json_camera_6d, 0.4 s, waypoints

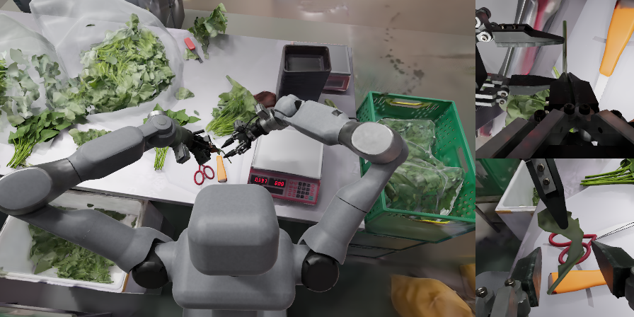R -52 -27 1052, -78 49 39, -19 -78 59, 49. L -78 -31 1038, 53 18 83, -78 48 40, 3. Camera 1095, 0 -47 -88
{"right": {"position": [-0.052, -0.027, 1.052], "rotation": [-0.599, -0.384, -0.703, -0.193, -0.783, 0.592], "gripper": 0.049}, "left": {"position": [-0.078, -0.031, 1.038], "rotation": [0.330, 0.859, -0.392, -0.782, 0.481, 0.396], "gripper": 0.003}}

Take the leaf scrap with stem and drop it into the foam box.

{"right": {"position": [-0.013, -0.054, 1.033], "rotation": [-0.599, -0.384, -0.703, -0.186, -0.787, 0.589], "gripper": 0.050}, "left": {"position": [-0.127, -0.020, 1.017], "rotation": [0.394, 0.825, -0.406, -0.782, 0.533, 0.324], "gripper": 0.000}}
